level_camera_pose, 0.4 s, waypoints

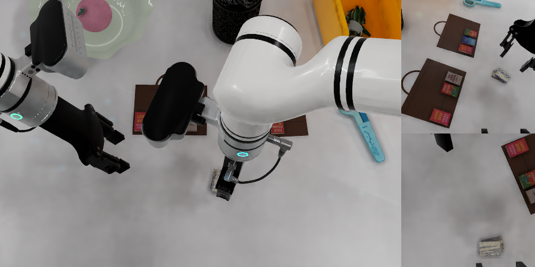R 46 726 227, -1 100 1, 37 0 93, 46. L -118 690 250, 53 84 -10, 23 -25 -94, 39. Camera 785, 0 93 37, 100 0 0
R512681307499600501537500593046 L470672313553584490523475406039

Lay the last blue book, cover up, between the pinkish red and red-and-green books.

R508692307499600500537500593042 L471672313553584490523474406038
